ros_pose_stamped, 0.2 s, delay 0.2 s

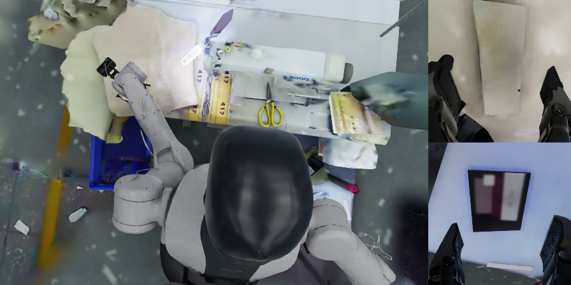R -117 -487 41, 0 0 -100, 85 53 0, 89. L 404 449 329, 18 28 -94, 85 -53 0, 82. Camera 121 60 1516, 7 2 -100, 14 -99 -1
right_pose: {position: {x: -0.1171, y: -0.4871, z: 0.0405}, orientation: {x: -0.484, y: -0.875, z: 0.001, w: 0.001}}
right_gripper: {position: 0.0890}
left_pose: {position: {x: 0.4035, y: 0.4493, z: 0.3285}, orientation: {x: -0.861, y: -0.480, z: -0.148, w: 0.083}}
left_gripper: {position: 0.0818}

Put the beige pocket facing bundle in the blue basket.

right_pose: {position: {x: -0.1163, y: -0.4874, z: 0.0405}, orientation: {x: -0.484, y: -0.875, z: 0.001, w: 0.000}}
right_gripper: {position: 0.0879}
left_pose: {position: {x: 0.4038, y: 0.4490, z: 0.3238}, orientation: {x: -0.861, y: -0.479, z: -0.148, w: 0.082}}
left_gripper: {position: 0.0811}
